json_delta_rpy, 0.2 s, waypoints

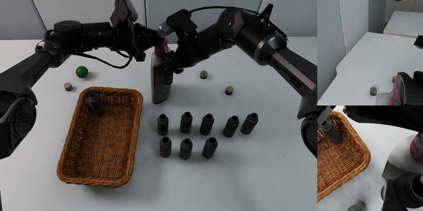R 456 -19 201, 30 56 -77, 75 -64 -17, 30. L 502 8 249, 32 -90 -28, -94 -34 2, 9. Camera 3 2 696, 55 1 -84, 0 -100 -1

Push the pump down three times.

{"right": {"position": {"x": 0.0, "y": -0.2, "z": -0.1}, "grip": 0.20}, "left": {"position": {"x": -0.7, "y": 3.0, "z": -29.8}, "rotation": {"roll": 2.6, "pitch": 2.7, "yaw": 0.4}}}
